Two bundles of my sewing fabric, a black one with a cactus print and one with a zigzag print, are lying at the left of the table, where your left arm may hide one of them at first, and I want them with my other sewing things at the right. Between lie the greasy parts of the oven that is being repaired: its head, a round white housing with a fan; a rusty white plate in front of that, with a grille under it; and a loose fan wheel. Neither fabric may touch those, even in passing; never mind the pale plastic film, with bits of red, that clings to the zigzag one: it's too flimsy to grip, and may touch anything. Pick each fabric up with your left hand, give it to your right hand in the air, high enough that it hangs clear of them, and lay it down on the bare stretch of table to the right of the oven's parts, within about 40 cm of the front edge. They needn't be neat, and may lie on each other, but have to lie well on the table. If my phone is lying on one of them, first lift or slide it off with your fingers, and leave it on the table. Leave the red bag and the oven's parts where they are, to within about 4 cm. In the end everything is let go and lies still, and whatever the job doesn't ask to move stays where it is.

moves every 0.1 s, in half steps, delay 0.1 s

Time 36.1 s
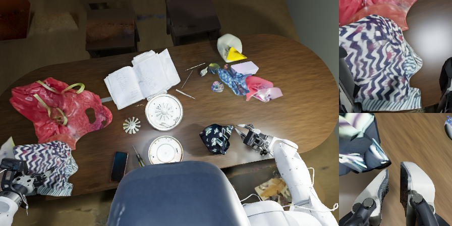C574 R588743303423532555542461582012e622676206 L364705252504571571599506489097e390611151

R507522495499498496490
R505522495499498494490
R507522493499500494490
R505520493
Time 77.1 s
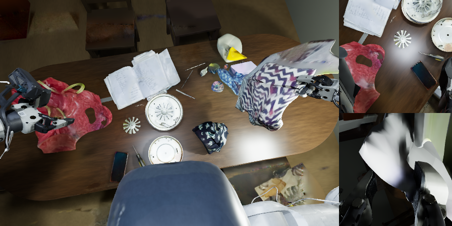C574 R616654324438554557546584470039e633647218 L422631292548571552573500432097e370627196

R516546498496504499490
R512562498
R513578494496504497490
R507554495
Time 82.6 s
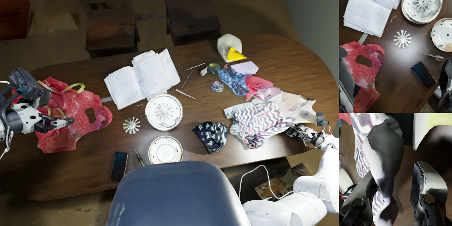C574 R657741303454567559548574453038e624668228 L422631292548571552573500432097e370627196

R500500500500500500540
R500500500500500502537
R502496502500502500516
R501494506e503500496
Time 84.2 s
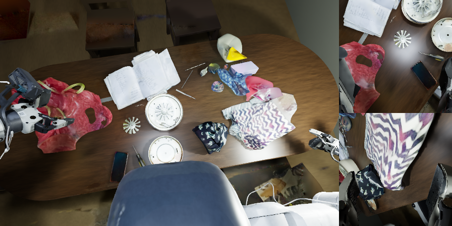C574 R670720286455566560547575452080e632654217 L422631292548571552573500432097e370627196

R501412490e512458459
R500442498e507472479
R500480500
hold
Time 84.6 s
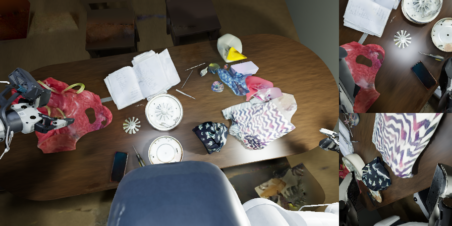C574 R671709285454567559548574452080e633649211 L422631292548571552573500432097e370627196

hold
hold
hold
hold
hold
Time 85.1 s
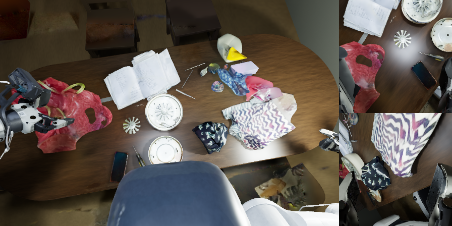C574 R671709285454567558548574452080e633649211 L422631292548571552573500432097e370627196

hold
hold
hold
hold
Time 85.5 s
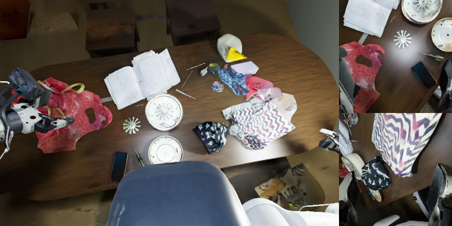C574 R671709285454567558548574452080e633648211 L422631292548571552573500432097e370627196

hold
hold
hold
hold
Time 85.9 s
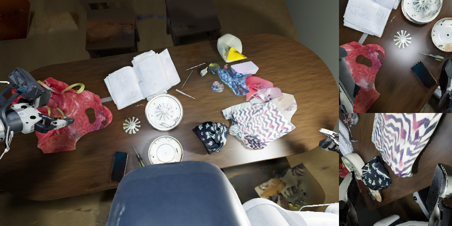C574 R671708285454567558548574452080e633648211 L422631292548571552573500432097e370627196

hold
hold
hold
hold
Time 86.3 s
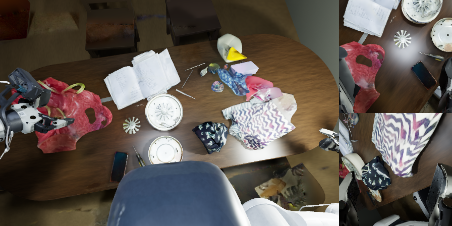C574 R671708285454567558548574452080e633648211 L422631292548571552573500432097e370627196

done
